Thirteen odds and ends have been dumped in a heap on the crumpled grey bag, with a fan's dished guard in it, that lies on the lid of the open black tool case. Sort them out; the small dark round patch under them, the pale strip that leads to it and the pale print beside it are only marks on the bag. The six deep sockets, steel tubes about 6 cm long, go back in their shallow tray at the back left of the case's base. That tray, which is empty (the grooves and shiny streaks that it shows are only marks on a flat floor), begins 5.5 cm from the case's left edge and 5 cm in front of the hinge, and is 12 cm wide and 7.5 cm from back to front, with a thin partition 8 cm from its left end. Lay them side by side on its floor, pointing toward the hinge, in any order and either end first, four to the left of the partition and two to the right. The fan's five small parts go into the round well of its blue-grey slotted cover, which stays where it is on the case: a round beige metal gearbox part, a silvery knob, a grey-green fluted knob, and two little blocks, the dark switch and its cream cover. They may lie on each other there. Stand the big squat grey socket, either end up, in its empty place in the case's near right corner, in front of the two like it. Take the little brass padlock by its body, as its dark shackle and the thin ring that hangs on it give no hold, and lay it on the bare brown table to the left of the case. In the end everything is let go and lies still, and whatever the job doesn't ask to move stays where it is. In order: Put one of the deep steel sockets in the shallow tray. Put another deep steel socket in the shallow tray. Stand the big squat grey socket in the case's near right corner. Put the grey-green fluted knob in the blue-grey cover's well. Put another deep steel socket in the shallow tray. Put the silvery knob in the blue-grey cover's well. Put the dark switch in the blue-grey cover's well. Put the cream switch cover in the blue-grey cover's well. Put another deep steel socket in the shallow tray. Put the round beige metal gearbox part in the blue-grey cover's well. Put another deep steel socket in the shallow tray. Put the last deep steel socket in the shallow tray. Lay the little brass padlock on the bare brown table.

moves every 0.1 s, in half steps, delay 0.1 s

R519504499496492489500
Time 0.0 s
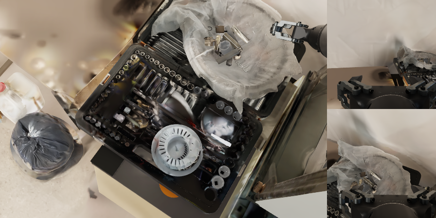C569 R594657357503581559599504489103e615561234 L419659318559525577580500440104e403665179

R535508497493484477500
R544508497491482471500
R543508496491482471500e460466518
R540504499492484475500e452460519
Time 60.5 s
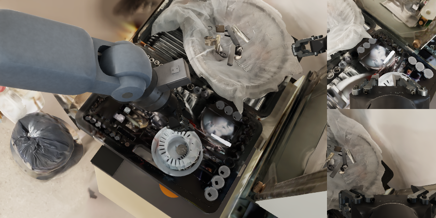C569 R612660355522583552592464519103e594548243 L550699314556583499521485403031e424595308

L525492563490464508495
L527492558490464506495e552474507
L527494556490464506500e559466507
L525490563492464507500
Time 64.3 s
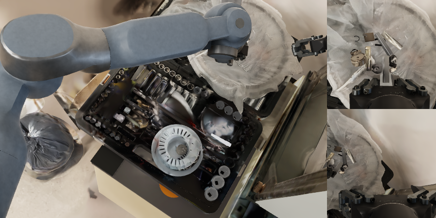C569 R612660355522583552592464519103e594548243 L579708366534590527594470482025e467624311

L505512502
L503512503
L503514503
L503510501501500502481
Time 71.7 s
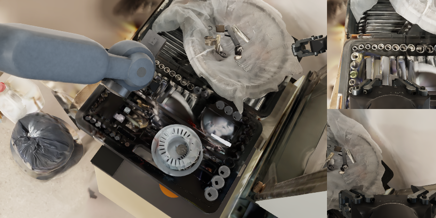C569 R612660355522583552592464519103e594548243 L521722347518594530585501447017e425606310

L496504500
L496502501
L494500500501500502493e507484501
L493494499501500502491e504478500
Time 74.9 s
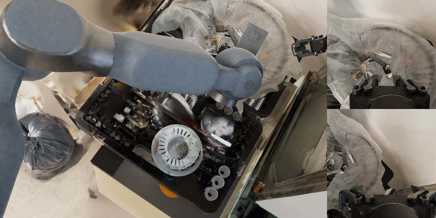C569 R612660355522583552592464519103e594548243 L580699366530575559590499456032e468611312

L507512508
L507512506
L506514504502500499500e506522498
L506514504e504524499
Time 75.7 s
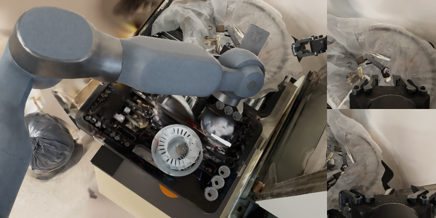C569 R612660355522583552592464519103e594548243 L583701368530574560590499456032e471615311

L501506497
L501506497
L501504497
hold
hold
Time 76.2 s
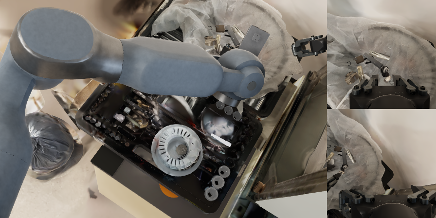C569 R612660355522583552592464519103e594548243 L583702368530575559590499456032e472616311

L507516512
L511528522
L505532524
L500518517
L501512514
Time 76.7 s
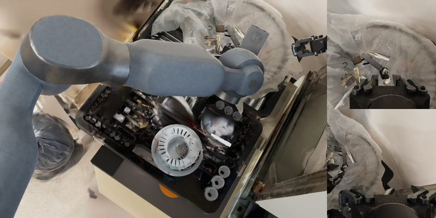C569 R612660355522583552592464519103e594548243 L585706372530575559590499456032e475619310

L503514514
L501518513
L500514511
L502510510
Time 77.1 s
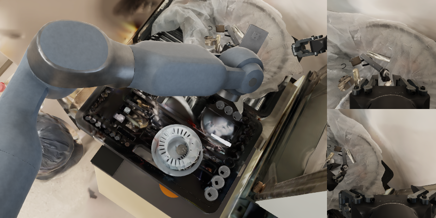C569 R612660355522583552592464519103e594548243 L586709374530575559590498456032e476620309

L502510510
L501510508
L499510509
L500508506
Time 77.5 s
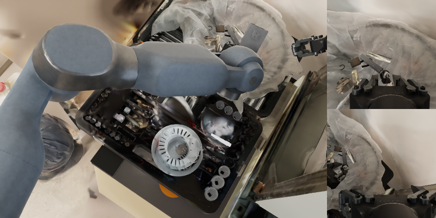C569 R612660355522583552592464519103e594548243 L586711376530575559590499456032e478622308

L501506502500498500480
L500502500500498500480
L499502498500500500486
L498500501500500500489
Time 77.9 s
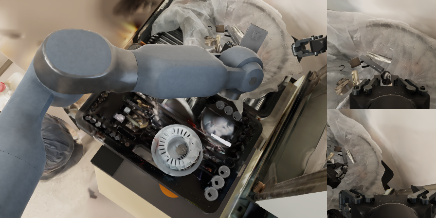C569 R612660355522583552592464519103e594548243 L587711376530574560590499457023e477624308

L497502499500500500489
L498502501500500500489
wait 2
L500494500
L500486500
L500470500498502501490
L501458502
L493440488501508502490
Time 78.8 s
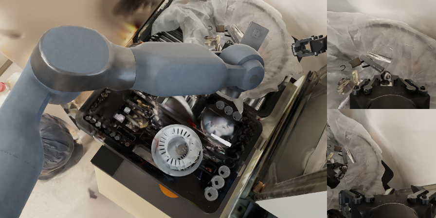C569 R612660355522583552592464519103e594548243 L586707376530575559590499456023e474621309

L481436464497516503490
L475452448497522503490
L471474438497524503490
L474492435497522503490
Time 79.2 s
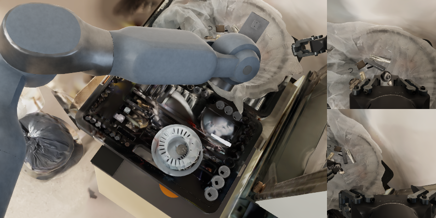C569 R612660355522583552592464519103e594548243 L580699367535578553583501444023e464615312

L474492439497520503490
L470496436497522503490
L466496436497524503490
L478498455499516503490
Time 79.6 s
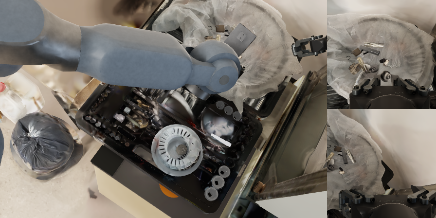C569 R612660355522583552592464519103e594548243 L574699356539580546575501434023e454612313

L480496456501516502490
L471496445499522503490
L462498438497526503490e449464497
L479496459498516501490e473464498
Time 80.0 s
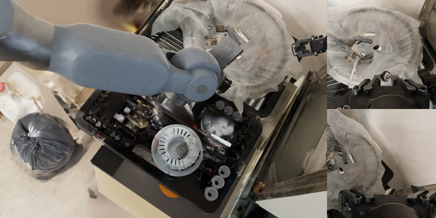C569 R612660355522583552592464519103e594548243 L567700343544581538563501423023e444608313

L477496460500516500490
L470496447500522500490
L462500438500524500490
L480498456500516500490e478468494
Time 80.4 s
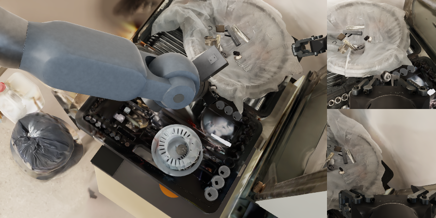C569 R612660355522583552592464519103e594548243 L561699334549581531552501415023e436603312

L476500456500516500490e480464493
L471494449502522499490
L460500438499524498490
L478498457499516498490
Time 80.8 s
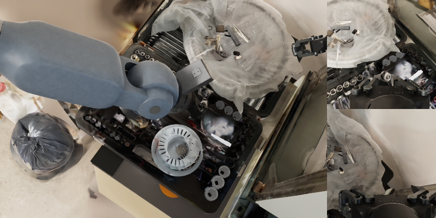C569 R612660355522583552592464519103e594548243 L554700323554581524539501408023e430598310

L477498458500514500490e479474491
L470496447501520497490e471470486
L461498440501522497490
L475500458501514497490
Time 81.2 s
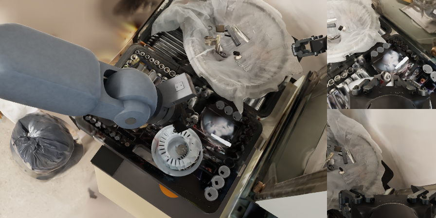C569 R612660355522583552592464519103e594548243 L548700313557581517528501404023e423595307

L478502457501514497490
L474506452502518495490
L472508451500516496490
L480504467499512498490e486488491
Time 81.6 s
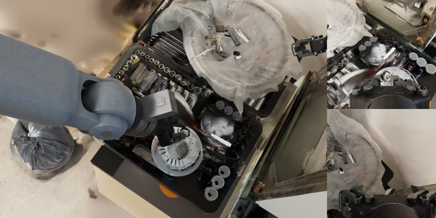C569 R612660355522583552592464519103e594548243 L542702304560579511517501401023e417595305

L489510478499508498490e497492497
L494516490502506499490
L494522485502506499490
L496516489501506497490
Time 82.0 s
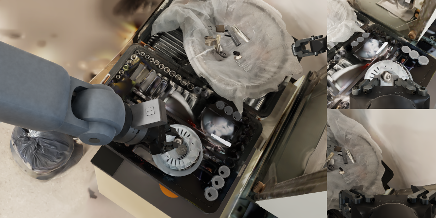C569 R612660355522583552592464519103e594548243 L540704301561578509512501401023e415595304

L496514489
L496510495500502500490
L499508496500504500490
L499508496
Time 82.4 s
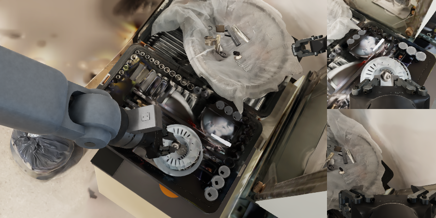C569 R612660355522583552592464519103e594548243 L539707299562578507509501400023e415596304

L499510496502502499490
L499508496
L501504497
hold
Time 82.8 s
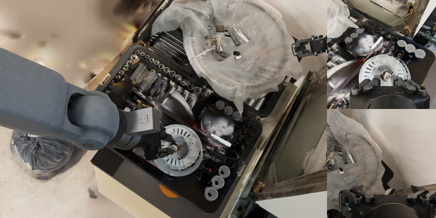C569 R612660355522583552592464519103e594548243 L539709298562578506508501400023e415597305

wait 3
L500506500
L500514500
L499518503
L499514503
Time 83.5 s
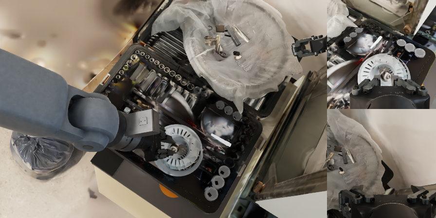C569 R612660355522583552592464519103e594548243 L539711298563578506508502400023e415598305

L499508503
L499506503
L499504503500500500514
L500502500500500500506
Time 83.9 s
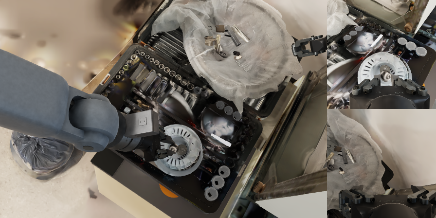C569 R612660355522583552592464519103e594548243 L539712298563578506508502400025e416599305

L500498500
hold
L496492501
L494486500
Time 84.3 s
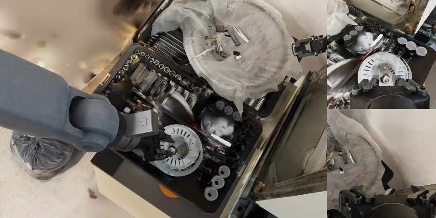C569 R612660355522583552592464519103e594548243 L539712298563578506508502400029e415598305

L489472500
L486462497
L488454503497498499500
L489450504497496499500
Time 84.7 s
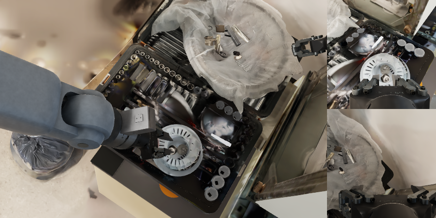C569 R612660355522583552592464519103e594548243 L536707298562578506508501400029e412596303

L508458531497486497500
L527470552494480496500
L527482556495482498500
L529490557495480498500
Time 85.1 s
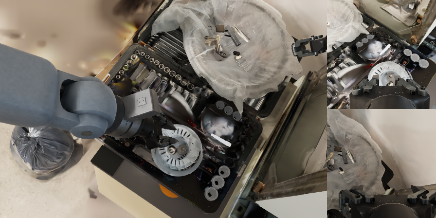C569 R612660355522583552592464519103e594548243 L539699305563577509518497402029e411593302

L535496561495478498500
L539496566494478496500
L525496546497486497500
L523496547497484497500
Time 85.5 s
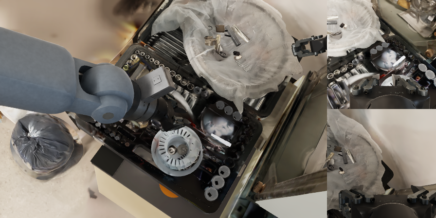C569 R612660355522583552592464519103e594548243 L546698317563576515533492406029e417595305

L533496556494478496500
L540494568493476494500
L524496544497486497500
L522496545497486497500
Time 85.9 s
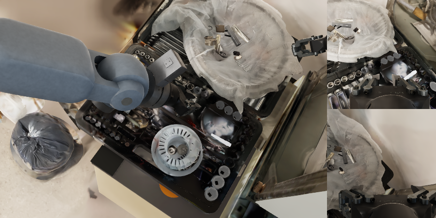C569 R612660355522583552592464519103e594548243 L552698326562576520545487412029e422597307

L530496555493478494500e523524510
L538494569493476492500e529528512
L523498542496486495500
L522496545498486494500
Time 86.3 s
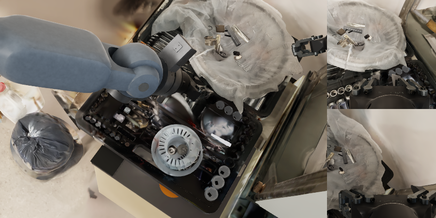C569 R612660355522583552592464519103e594548243 L559697338562574526556481419029e427602310

L532496554493480494500
L538494567493476492500
L523494547498486494500
L522500545496486495500
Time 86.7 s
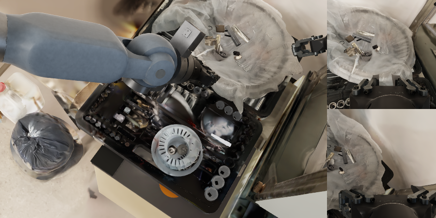C569 R612660355522583552592464519103e594548243 L564696347562573530564475428029e432604311

L533500556495482493500
L537498561495480493500
L522500545496486495500
L520504535498492494500
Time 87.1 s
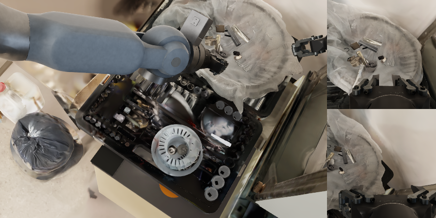C569 R612660355522583552592464519103e594548243 L571697356561572534571470436029e439607313

L521510530499492496500
L520512524497492497500
L517508521499494496500
L512504519
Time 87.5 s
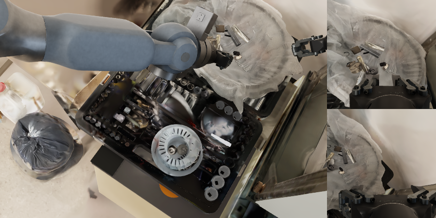C569 R612660355522583552592464519103e594548243 L575699362561571536574468440029e443610313

L512504513499496498500
L511502511
L508504510497496499500
L508502510
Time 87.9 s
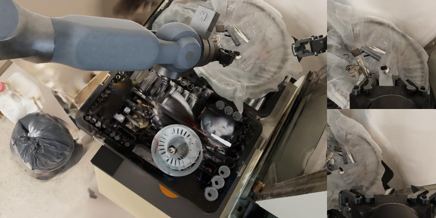C569 R612660355522583552592464519103e594548243 L577700364560570538575467442029e446612313

L508502510
L507502508499498498500
L504500505
hold
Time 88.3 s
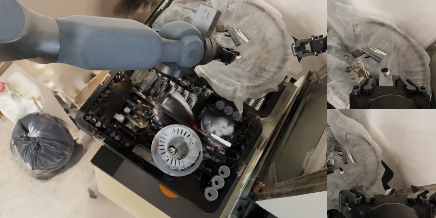C569 R612660355522583552592464519103e594548243 L578701366560570538575466444029e448613313

L503496501
hold
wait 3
L512514508506490500500
L522526513511484500500
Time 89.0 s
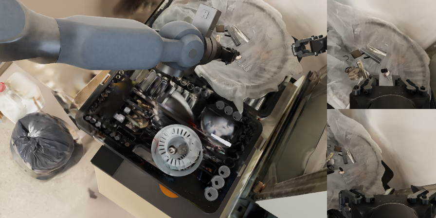C569 R612660355522583552592464519103e594548243 L579700368559569542577466446029e449614313

L519528499507490501500
L508522510
L507518517
L507520512
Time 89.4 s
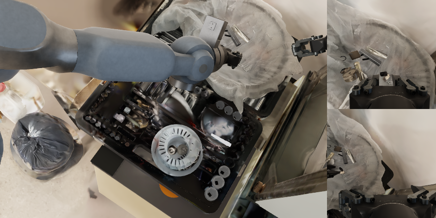C569 R612660355522583552592464519103e594548243 L583704369557567546579468448029e454617313

L506516509
L506514509
L505512507
L502514506
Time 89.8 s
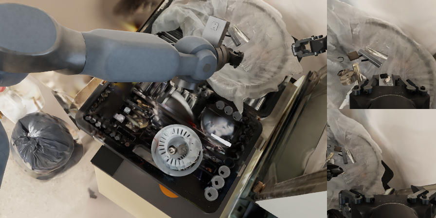C569 R612660355522583552592464519103e594548243 L585707370557567547580468449029e458619313

L502514506e513494499
L502512506e514494499
L501504508
L498502505500500500479
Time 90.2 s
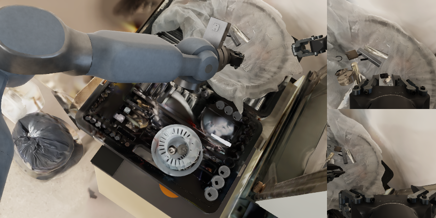C569 R612660355522583552592464519103e594548243 L586709371557568546580468448029e460619313

L498502501500500500479
L496504501500500500486
L496504501500500500490
L496504501501500502490
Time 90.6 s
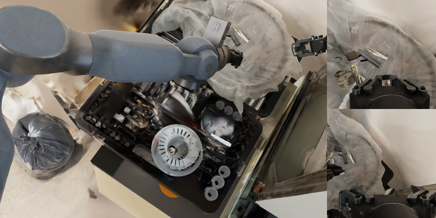C569 R612660355522583552592464519103e594548243 L586709371558567546579468448018e460619313

L496502501501500502490
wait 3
L498494501
L500486500
L502472499
L504462499500502500490
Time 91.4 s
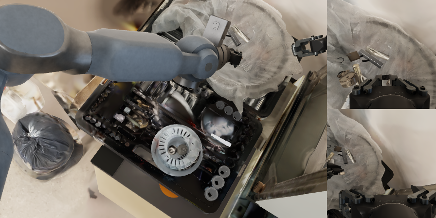C569 R612660355522583552592464519103e594548243 L585707372556568546580469448018e459616313

L495446483498504505490
L487436467497506510490
L482448449498510512490
L477474436497510514490
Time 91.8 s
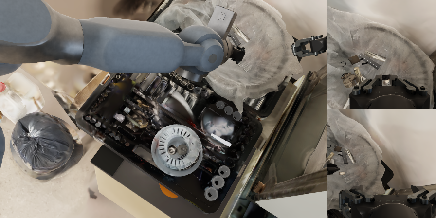C569 R612660355522583552592464519103e594548243 L581698366553573544580474446018e455610313

L478492440497508514490
L478496440497510514490e481490501
L471500438497510514490e478492500
L471498434495510515490
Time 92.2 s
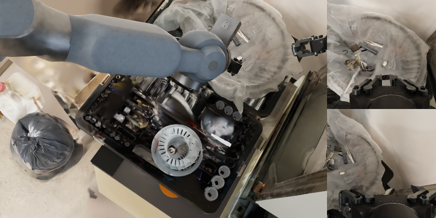C569 R612660355522583552592464519103e594548243 L574698355546579539579482442018e452604313

L472500429495512515490
L471498434497512514490
L466504432496512517490
L471500432494512517490
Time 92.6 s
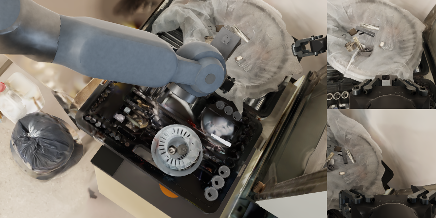C569 R612660355522583552592464519103e594548243 L568699342540585534577489437018e449601313

L469500433494512517490
L470500435495512515490e495488498
L469500433495514515490e495488498
L469500433493512516490
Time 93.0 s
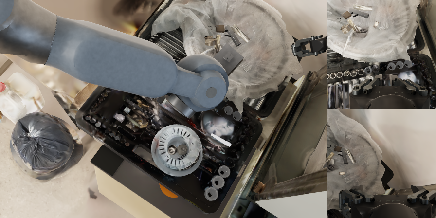C569 R612660355522583552592464519103e594548243 L560701329531591527572496431018e449597313

L470498435493512516490
L470500435494514513490
L470502435494514513490
L467502434493512514490
